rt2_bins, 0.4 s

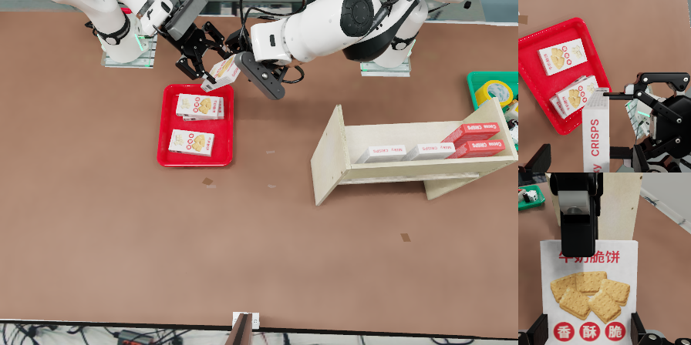R 356 -82 362, 34 69 -64, 90 -45 -1, 75. L 374 -34 404, -28 -59 -76, -33 -68 65, 80. Camera 866 21 1045, -32 0 -95, -2 100 1

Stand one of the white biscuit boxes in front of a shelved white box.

0 128 128 128 128 128 128 41 127 126 129 129 129 128 191
